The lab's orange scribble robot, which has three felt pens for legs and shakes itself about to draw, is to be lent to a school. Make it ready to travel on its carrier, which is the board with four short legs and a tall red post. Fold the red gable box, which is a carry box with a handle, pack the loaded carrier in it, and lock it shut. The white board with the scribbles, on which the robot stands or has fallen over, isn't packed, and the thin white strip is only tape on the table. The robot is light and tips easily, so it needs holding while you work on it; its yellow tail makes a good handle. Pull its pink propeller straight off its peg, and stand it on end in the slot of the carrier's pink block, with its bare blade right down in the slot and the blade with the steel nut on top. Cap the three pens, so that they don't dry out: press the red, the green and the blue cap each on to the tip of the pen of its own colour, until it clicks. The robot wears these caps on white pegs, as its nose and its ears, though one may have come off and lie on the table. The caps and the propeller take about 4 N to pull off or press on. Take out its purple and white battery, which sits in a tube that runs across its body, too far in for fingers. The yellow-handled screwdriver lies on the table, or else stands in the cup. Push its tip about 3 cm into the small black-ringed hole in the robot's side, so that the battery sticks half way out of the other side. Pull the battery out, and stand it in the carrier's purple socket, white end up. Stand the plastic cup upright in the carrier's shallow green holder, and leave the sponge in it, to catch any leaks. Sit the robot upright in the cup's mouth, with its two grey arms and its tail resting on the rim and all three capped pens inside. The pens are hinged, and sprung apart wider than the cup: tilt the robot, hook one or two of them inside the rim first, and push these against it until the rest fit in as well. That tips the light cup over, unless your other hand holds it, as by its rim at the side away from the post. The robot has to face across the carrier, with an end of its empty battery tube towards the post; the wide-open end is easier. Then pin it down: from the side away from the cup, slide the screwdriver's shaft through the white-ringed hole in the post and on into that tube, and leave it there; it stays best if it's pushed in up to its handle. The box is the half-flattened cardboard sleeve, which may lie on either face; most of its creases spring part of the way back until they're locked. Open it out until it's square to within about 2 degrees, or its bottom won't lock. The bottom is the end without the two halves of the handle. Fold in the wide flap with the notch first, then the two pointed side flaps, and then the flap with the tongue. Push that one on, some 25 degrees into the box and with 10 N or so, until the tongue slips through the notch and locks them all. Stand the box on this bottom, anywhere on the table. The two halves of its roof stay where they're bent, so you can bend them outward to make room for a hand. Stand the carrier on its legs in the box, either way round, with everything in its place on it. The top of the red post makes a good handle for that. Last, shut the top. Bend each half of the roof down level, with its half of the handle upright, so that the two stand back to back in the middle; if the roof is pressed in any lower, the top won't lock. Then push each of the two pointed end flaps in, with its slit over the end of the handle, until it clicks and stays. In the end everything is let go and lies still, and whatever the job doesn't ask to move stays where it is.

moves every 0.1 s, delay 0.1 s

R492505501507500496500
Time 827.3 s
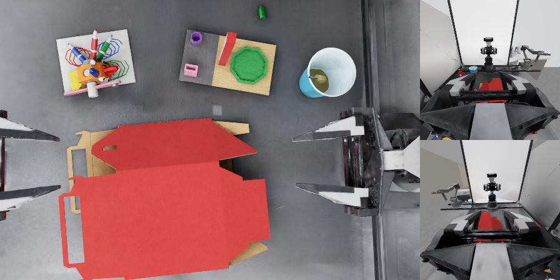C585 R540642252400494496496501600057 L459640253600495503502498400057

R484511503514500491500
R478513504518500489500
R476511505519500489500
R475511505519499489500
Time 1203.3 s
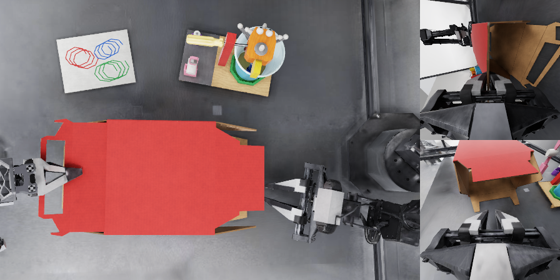C585 R543710237413545518521501598016 L456685249592539510461592500003

R528489498501522501492 L509488495498501507498
R524488497500523502500 L511486495498501507498
R519490497500520502492 L514482495498501506498
R515492497500516502500 L515479494498501506498
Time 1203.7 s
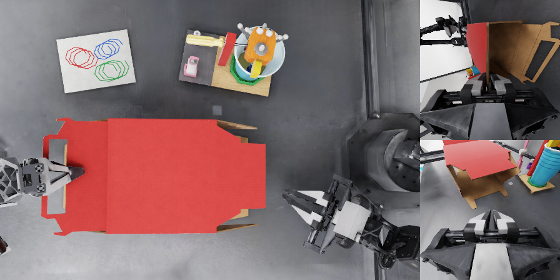C585 R552706237420545540544500590002 L457684249587549511451587501003

R509495499501510501500 L520473494498500506498
R505497499501505501500 L523469493497500506498
R502499499 L527467493497500507498
R501499498 L530465493497500507498
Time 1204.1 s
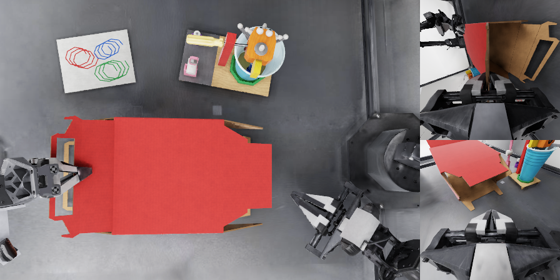C585 R555705237425544550556501583000 L462679249581558511441581502002

R501500498 L533464493497500507498
R500500497 L535464492498500506498
R500500498 L537465493498501506498
R500499497 L538465493499502505498
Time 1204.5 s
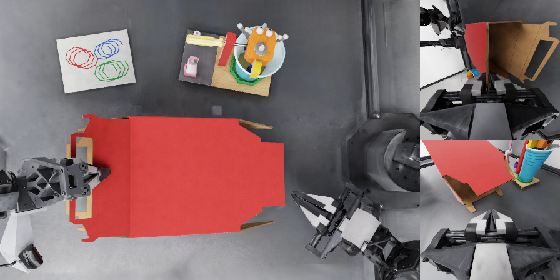C585 R555705237425544550556500583000 L471671249572568511431573499003

R500499498 L539466494500502505498
R500499498 L540466493500502505498
R500499498 L515481494500502500498
R500499498 L490495496500502496498
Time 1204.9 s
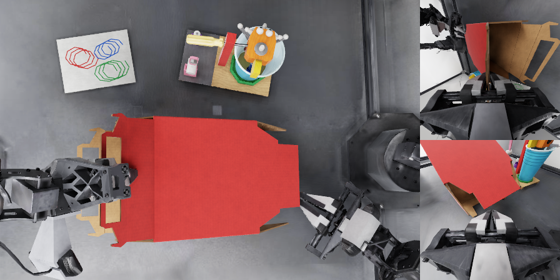C585 R555705237425544550556500583000 L482664249565576510424565498003

R500499498 L486497495501502495498
R497500499500498500500 L481500496501502494498
R495502500500496500500 L476505494501503493498
R495502502 L483501494501504494498
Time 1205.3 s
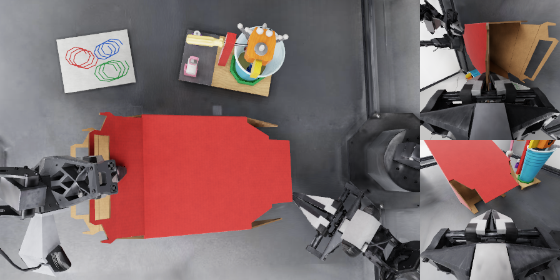C585 R555705236424543548554501584000 L475668250565575511425566496003

R490505506500495500500 L483505494502504494498
R485508510501493500500 L479510494501503494498
R489507510501495500500 L485506493501503495498
R485509512501493500500 L488505493502504495498
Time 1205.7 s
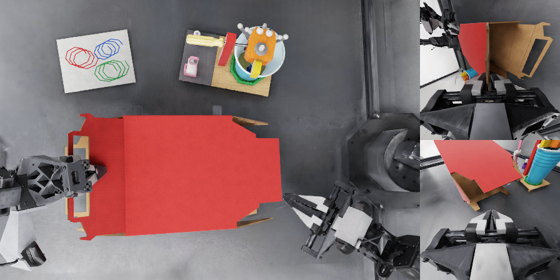C585 R550706236420543543548502588000 L467674250568573511427568496003

R479511512502489500500 L487508493502504495498
R473514516502487500500 L488508494501504495498
R474514515502486500500 L491506494501504495498
R479513514502487499500 L495502493501504495498
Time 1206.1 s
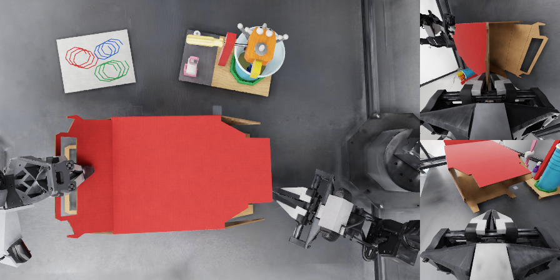C585 R542709239414541532536502593000 L461680250569571511429570496003

R488509509501491499500 L499499493501504496498
R491507508501493499500 L500498493501504497498
R492507507501494499500 L501497493501503497498
R492506510501495499500 L500499493501503498498
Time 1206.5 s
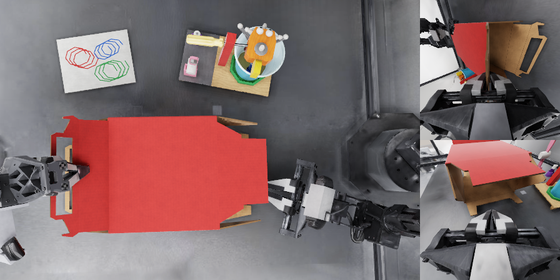C585 R536712241411540522525502597000 L459681250571569511430572497003

R494506509501496499500 L500499493501503498498
R496505508501497499500 L499500494501503499498
R496505507501497500500 L500501495
R496504507501497500500 L500501495
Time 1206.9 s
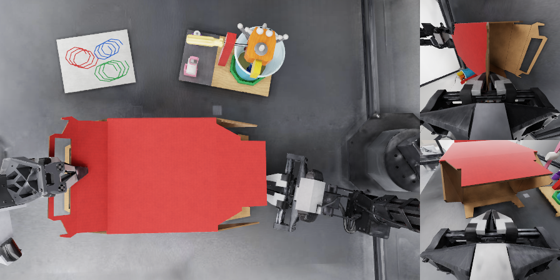C585 R532713242410540517519501598000 L459682249572568511431573498003

R496504507500497500500 L499503495
R497503506 L499502495
R500502505 L500502495
R502502504 L500501495
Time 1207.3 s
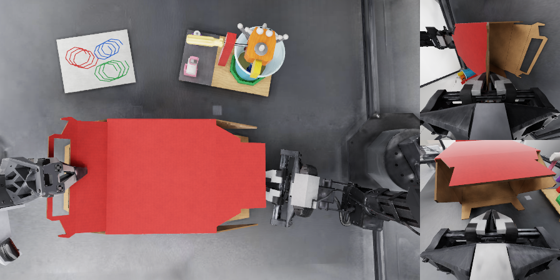C585 R530714244409539514516500599000 L458682249573568511432573499003

R502501504 L500501495
R503501504 L500501495
R503500504 L500501495
R503500505 L500502495
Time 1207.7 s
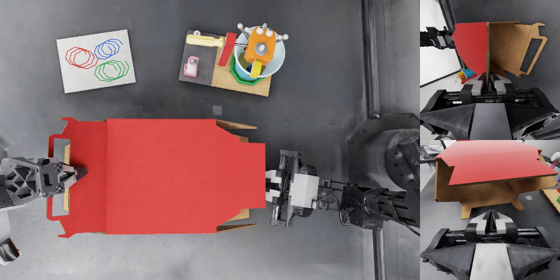C585 R530714243409539514515500599000 L458682249573568511432573499003

R502501505 L500502495
R502500505 L501501495
R502501504 L501501495
R503500505 L501501495
R503500505 L501501495
R503500505 L501501495
R502500504 L501501495
R502500504 L501501495
R502500504 L501501495
R502500504 L501501495
R502500503 L501501495
R502500503 L501501496
R502500503 L501500496
R502500503 L501501496
R502500503 L501501496
R502500503 L501501496
R502500503 L501501496
R502500503 L501500495
R502500503 L500501496
R502500503 L500501496
R502500503 L501500497
R502500503 L501500497
R502500503 L499503497499500501498
R502500503 L497506498498499502498
L495509498498499503498
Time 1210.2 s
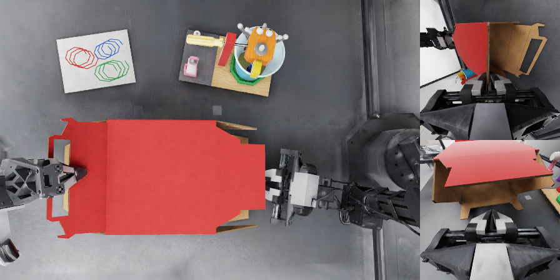C585 R531715244409539514516500599000 L458682249573568510432573499003

L494511498498498504498
L493513499498498505498
L491514499498498506498
L491515500499498506497
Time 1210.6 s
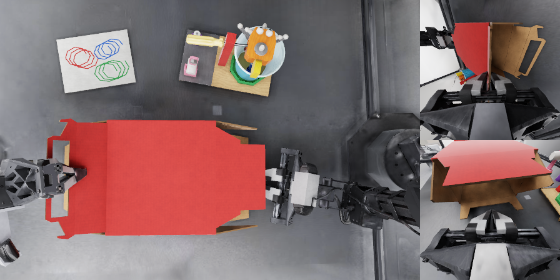C585 R531715244409540514516500599000 L458683249572568510431573497003

L493513498500499505497
L493512497500499505497
L493512495500499505497
L494512494500499505497
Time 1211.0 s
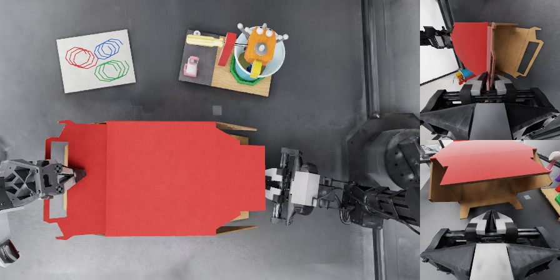C585 R531715245409539514516500599000 L457683248572569510431572496004

L494512496500499505497
L495512498500499504497
L495512499500499505497
L495512499500499504497
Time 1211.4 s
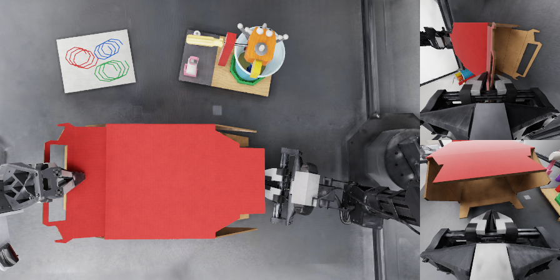C585 R531714245409539514516500599000 L457683247572569510431572495004

L495512500500499505497
L495512500500499505497
L495512500500499505497
L495512500500500504497
L495512500501500505497
L495512500500499505497
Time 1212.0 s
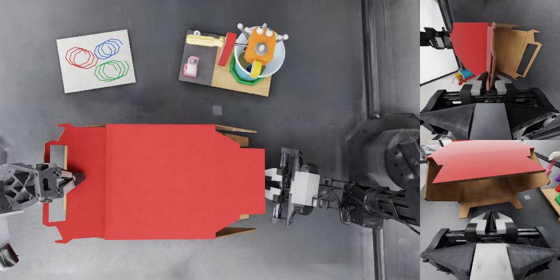C585 R531714245409539514516500599000 L457683247572569510431572495004

L495512500500499505497
L495512500500499505497
L495512501501499504497
L495512502501499505497
L497509502501500503497
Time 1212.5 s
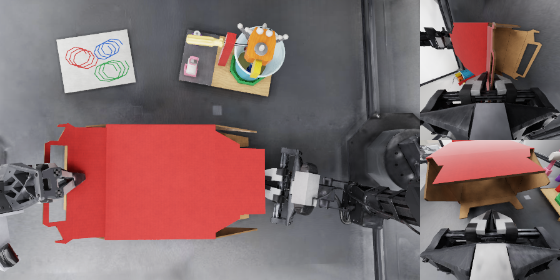C585 R531714245409539514516500599000 L457683247572569510431572495004

L498507501502501502497
L500504501502501501497
L502502500502502500497
L503500500502502499497
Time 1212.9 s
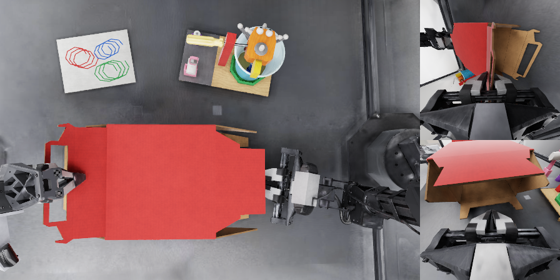C585 R531714245409539514516500599000 L457683247572569510431572496004

L504497500502502498497
L503498500
L502498500
L502499500
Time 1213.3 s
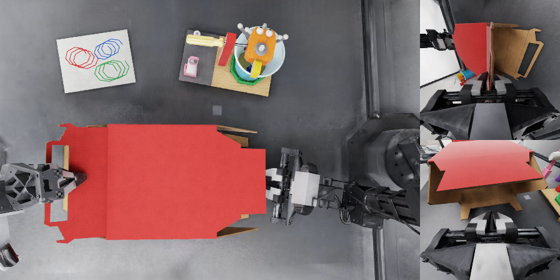C585 R531714245409539514516500599000 L458683247573568509432573498004

L502499500
L502499500
hold
hold
L502499500
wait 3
R512501490500499500500
R523500480
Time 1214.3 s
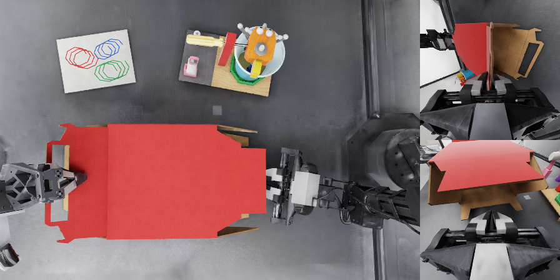C585 R531714245409539515517501599000 L458683247573568510432573498004

R520500480501497499500
R516502477501497499500
R514504477
R509506465
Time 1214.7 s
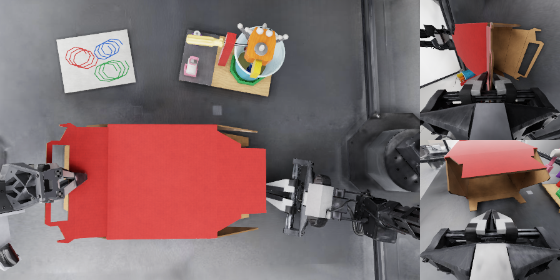C585 R538714238409540514515501599000 L458683247573568510432573498004

R502508462
R492508475
R486508487
R483506496
